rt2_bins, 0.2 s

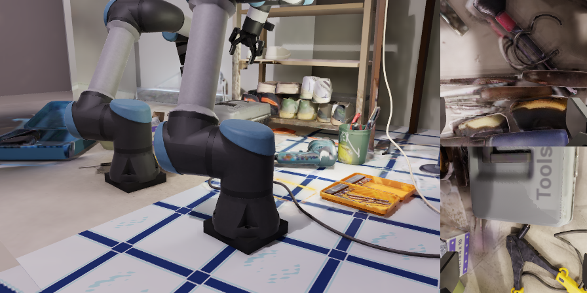R 529 278 367, -8 39 -92, 16 -90 -40, 85. L 615 661 225, 9 -24 -97, -93 -36 0, 85. Camera -586 -743 414, 68 69 -26, 71 -70 0

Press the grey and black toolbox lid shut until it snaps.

1 128 128 128 128 128 128 1 128 128 128 128 128 128 0
